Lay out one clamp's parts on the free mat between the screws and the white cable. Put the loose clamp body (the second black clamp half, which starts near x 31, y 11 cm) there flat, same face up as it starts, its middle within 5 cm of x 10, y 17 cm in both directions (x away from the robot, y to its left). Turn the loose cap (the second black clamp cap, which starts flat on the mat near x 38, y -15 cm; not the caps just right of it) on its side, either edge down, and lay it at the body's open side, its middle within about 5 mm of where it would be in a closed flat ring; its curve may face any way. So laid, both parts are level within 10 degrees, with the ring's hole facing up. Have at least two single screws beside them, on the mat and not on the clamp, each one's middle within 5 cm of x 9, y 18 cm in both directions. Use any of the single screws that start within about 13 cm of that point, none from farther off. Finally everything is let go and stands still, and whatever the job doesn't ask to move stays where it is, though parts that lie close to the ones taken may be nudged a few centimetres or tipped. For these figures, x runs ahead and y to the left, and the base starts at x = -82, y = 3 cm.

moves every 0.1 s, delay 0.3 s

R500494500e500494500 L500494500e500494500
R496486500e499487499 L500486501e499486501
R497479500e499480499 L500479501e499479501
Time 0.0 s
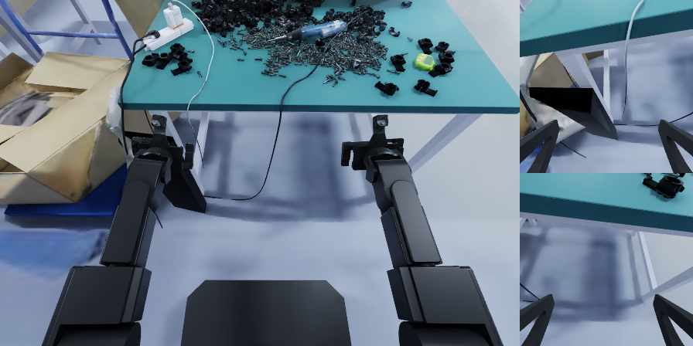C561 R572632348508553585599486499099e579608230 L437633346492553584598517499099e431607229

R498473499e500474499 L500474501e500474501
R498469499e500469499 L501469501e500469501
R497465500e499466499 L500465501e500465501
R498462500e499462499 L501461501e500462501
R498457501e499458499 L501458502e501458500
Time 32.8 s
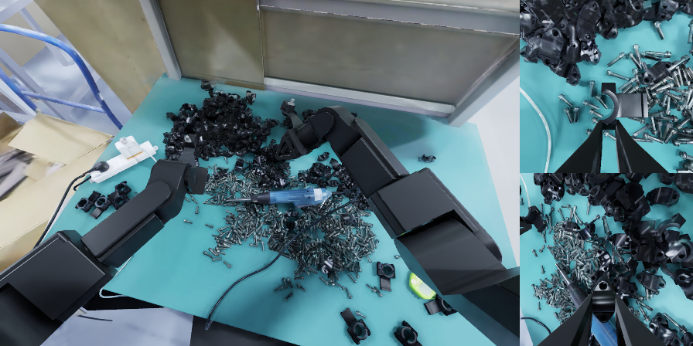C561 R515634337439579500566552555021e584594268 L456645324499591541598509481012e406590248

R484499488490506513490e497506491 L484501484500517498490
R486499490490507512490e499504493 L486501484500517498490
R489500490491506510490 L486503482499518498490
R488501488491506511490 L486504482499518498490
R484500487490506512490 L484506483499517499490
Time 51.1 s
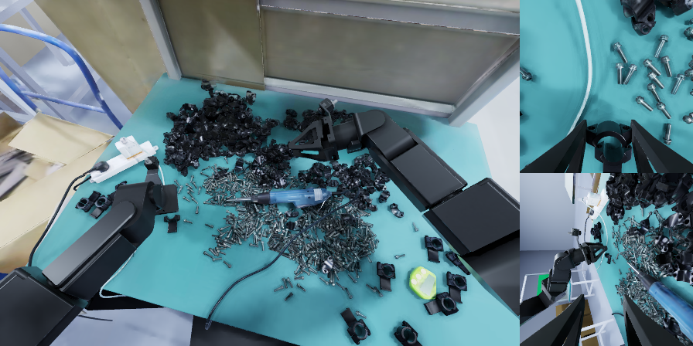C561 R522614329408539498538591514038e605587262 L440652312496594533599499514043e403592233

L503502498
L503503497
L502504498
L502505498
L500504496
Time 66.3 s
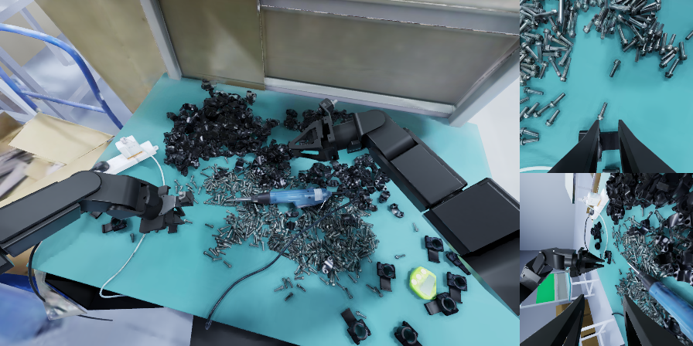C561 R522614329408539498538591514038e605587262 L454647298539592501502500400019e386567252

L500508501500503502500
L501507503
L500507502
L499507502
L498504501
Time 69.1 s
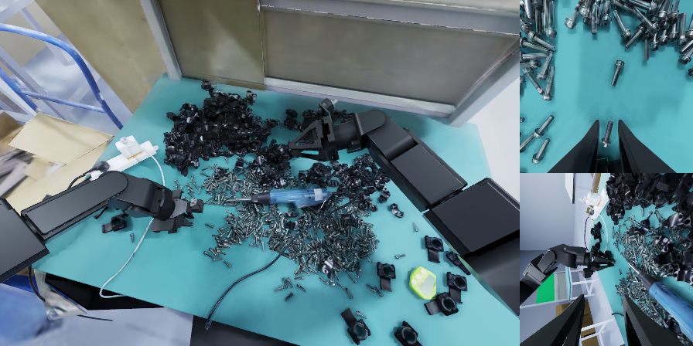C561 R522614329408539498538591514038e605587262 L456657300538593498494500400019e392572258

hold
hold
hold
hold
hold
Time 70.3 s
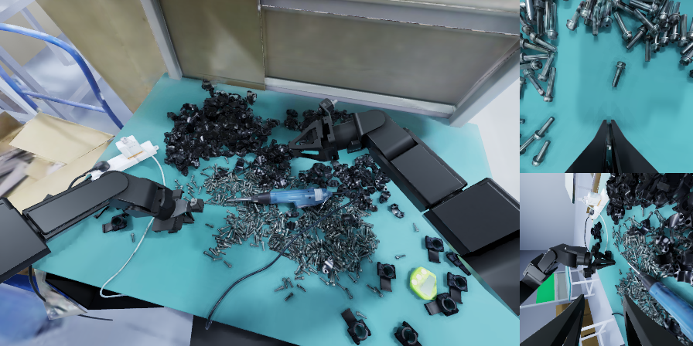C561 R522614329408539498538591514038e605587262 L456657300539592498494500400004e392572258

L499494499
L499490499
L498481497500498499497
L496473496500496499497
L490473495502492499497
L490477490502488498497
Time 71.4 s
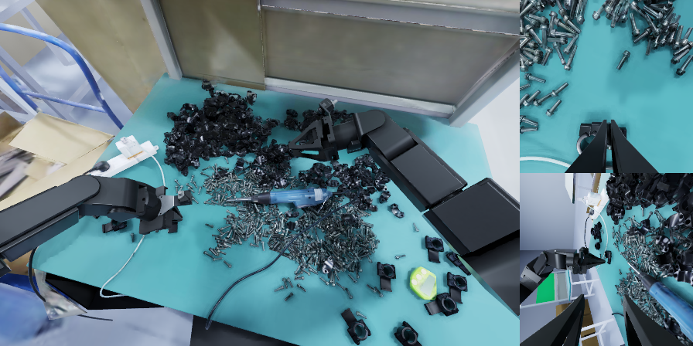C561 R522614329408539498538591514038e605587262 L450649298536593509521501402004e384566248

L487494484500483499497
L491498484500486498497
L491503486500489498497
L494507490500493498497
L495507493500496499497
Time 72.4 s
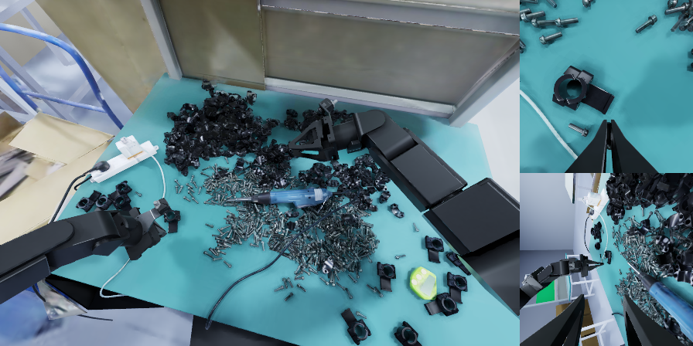C561 R522614329408539498538591514038e605587262 L440653290532592522558500418004e380565234

L500506495
L500505495
L501505495
L501504494
L501502494
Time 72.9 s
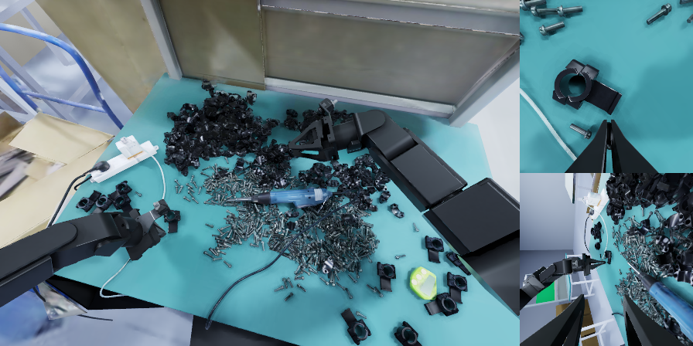C561 R522614329408539498538591514038e605587262 L439656291531592523559501419004e381566234

L502501494
L502501494
L502501494
L502501496
L502499498
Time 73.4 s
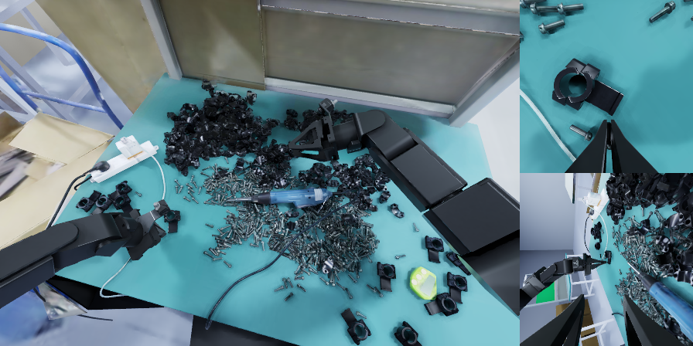C561 R522614329408539498538591514038e605587262 L439656291531592523559500419004e381567234

hold
hold
hold
hold
hold
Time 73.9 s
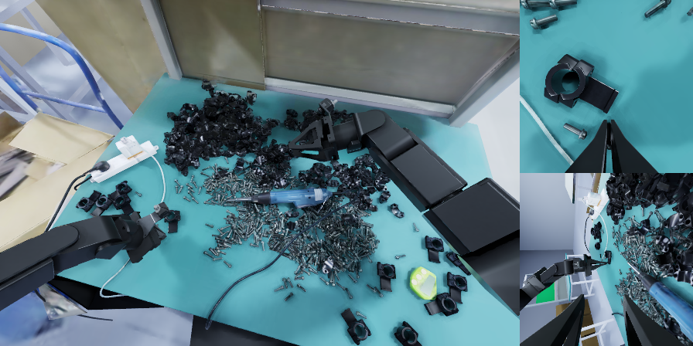C561 R522614329408539498538591514038e605587262 L439657289531592523559500419004e381567234

L500499500500499500517
L500499500500499500517
L500499500500500500514
L500499501
L500499502
L500499502
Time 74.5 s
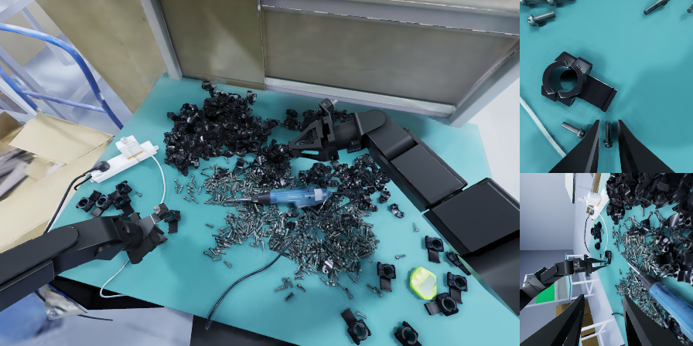C561 R522614329408539498538591514038e605587262 L439657289531592522559500419019e381567234

L500499502
L500494502
L500490501
L500482501
L500475502
L491468502
L489465501
L480463500501500501540
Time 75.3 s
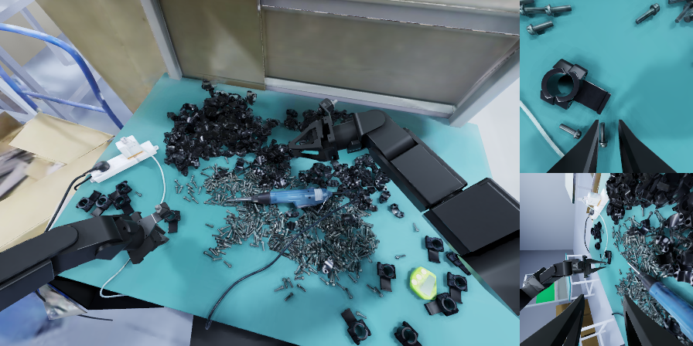C561 R522614329408539498538591514038e605587262 L440653289532592522559499419019e379564233

L474462500501500500540
L470464500500500501528
L469466501500500502509
L479474500
L485482499
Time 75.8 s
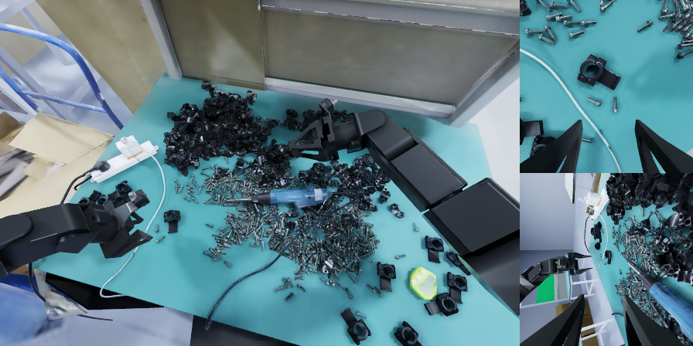C561 R522614329408539498538591514038e605587262 L431637289531592522560499420058e373551232

L494491498
L498494499
L499496499
L499496499
L499496499
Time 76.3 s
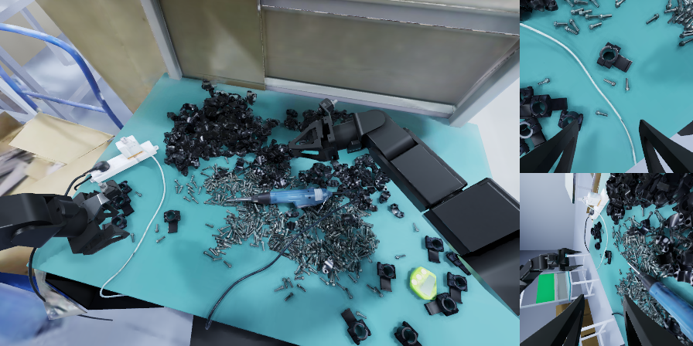C561 R522614329408539498538591514038e605587262 L424631290530593523560500420060e370540231

L499496499
L499497499
L500498499
hold
hold
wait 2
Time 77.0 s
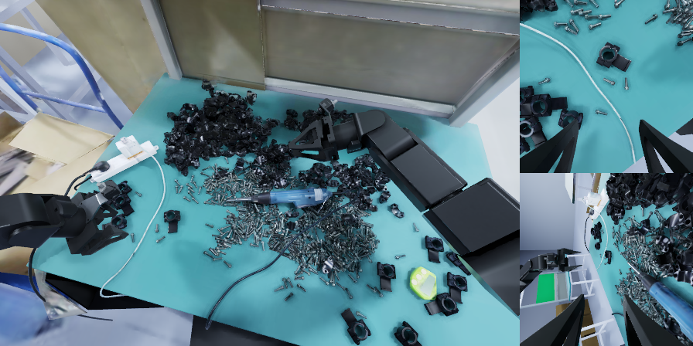C561 R522614329408539498538591514038e605587262 L424630290531593522559500420060e370540231

hold
hold
hold
hold
hold
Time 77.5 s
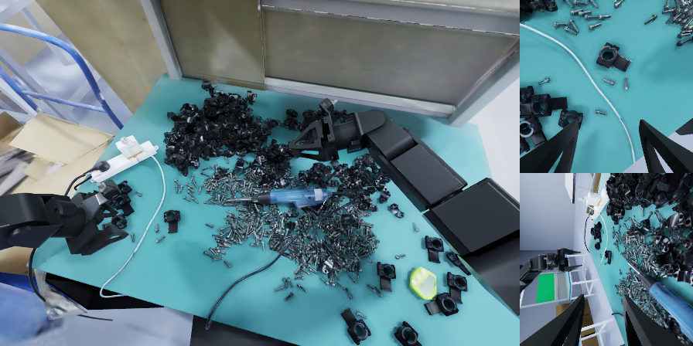C561 R522614329408539498538591514038e605587262 L424630290531593522559500420060e370539231

hold
hold
hold
hold
hold
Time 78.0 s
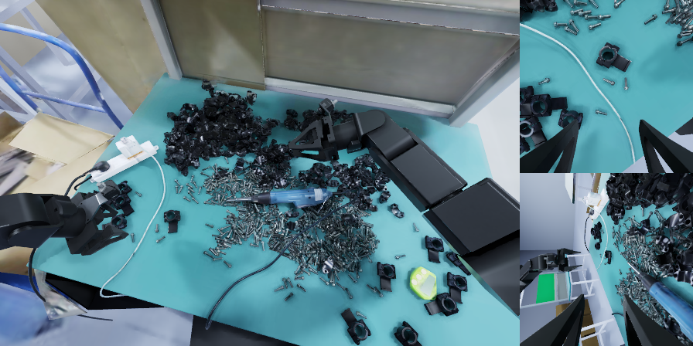C561 R522614329408539498538591514038e605587262 L424630290531593522559500420060e370539231

done
